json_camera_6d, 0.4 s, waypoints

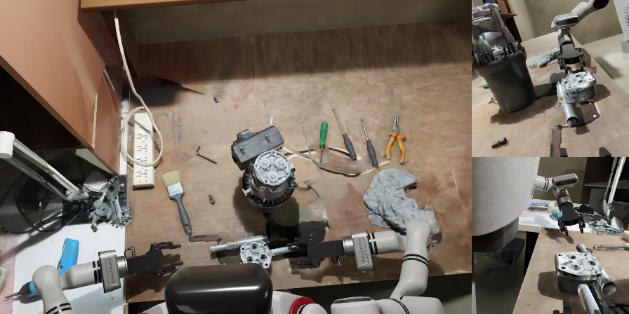R 163 271 1059, -94 19 27, -13 -97 22, 42. L -167 276 1057, 90 -10 42, 14 99 -6, 41. Camera 1130, -2 -35 -94
{"right": {"position": [0.163, 0.271, 1.059], "rotation": [-0.305, -0.168, -0.938, -0.132, -0.967, 0.216], "gripper": 0.042}, "left": {"position": [-0.167, 0.276, 1.057], "rotation": [0.408, -0.108, -0.906, 0.137, 0.989, -0.056], "gripper": 0.041}}

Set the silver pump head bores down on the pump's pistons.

{"right": {"position": [0.187, 0.256, 1.061], "rotation": [-0.345, -0.035, -0.938, -0.172, -0.980, 0.100], "gripper": 0.040}, "left": {"position": [-0.109, 0.273, 1.068], "rotation": [0.372, -0.123, -0.920, 0.169, 0.984, -0.063], "gripper": 0.040}}
